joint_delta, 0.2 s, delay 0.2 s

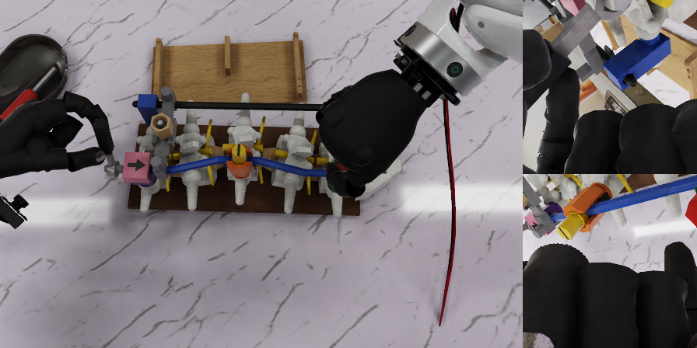R joints -8 -50 -15 -82 -113 -38 -72, 373 -92 165, 0 1 -100, 47 -88 -1, 29, tips -18 -121 209, -9 -157 201, -24 -125 103, -9 -127 94, 10 -120 89. L joints 100 -39 -74 -91 -4 -26 -7, 403 203 150, -11 -99 -11, 98 -8 -20, 11, tips 3 150 190, 4 160 183, -15 136 94, 0 135 82, 16 127 79. Camera 151 -2 700, 35 2 -93, 0 -100 -2

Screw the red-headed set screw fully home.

R507499490500503502502499t500500500l500500500 L510493495503529472528489t500500500i500500500
